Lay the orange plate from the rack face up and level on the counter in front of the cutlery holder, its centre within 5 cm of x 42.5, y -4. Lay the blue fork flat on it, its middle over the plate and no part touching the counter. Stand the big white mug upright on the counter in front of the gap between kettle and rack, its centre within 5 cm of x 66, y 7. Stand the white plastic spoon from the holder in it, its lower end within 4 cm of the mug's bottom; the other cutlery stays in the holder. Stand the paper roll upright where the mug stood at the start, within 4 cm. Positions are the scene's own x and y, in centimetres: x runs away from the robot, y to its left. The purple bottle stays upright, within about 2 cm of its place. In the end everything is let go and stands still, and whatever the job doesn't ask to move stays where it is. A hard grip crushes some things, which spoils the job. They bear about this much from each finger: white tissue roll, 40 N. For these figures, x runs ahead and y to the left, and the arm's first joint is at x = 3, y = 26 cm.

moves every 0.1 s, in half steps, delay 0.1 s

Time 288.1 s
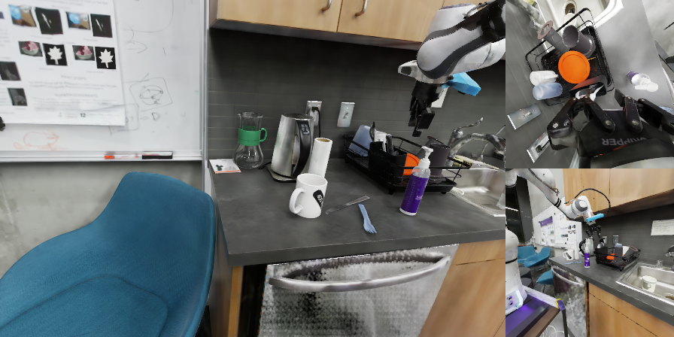C523 R635545460518594530483533407059e635461324

R567530575498468494500
R569532574500468493500
R562544571500472493500
R555554567500476493500
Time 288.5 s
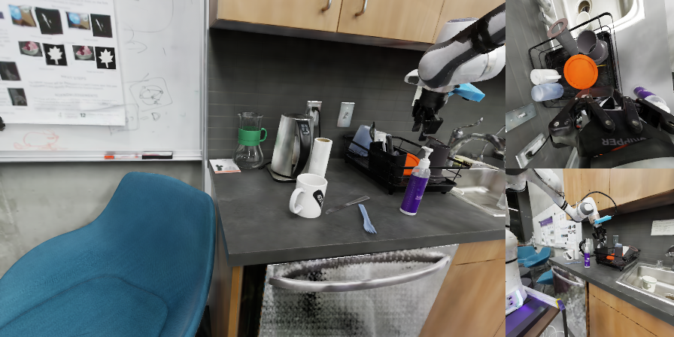C523 R647551470517593532500533405054e633463333

R548564564499480496500
R534572557501486497500
R526574550502490499500
R516568542
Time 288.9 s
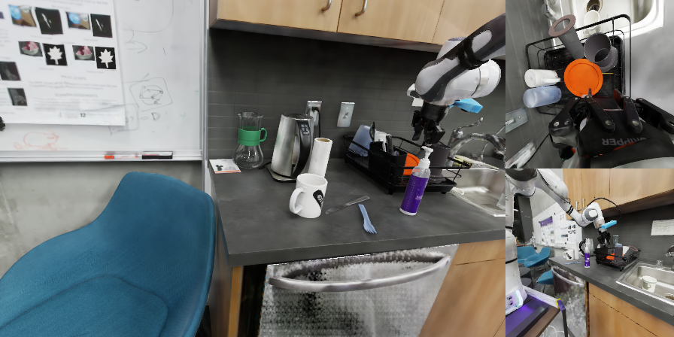C523 R652561475516593533508532406054e632466340

R511556534
R506536530
R503526527
R501520523
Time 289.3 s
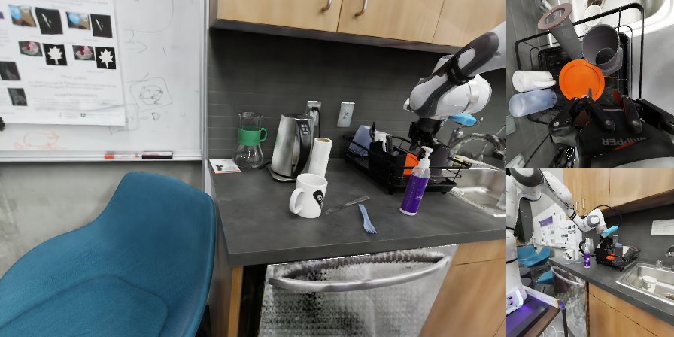C523 R654570478517593533510532406054e631469347

R502518521
R502516521
R502516521
R501516519
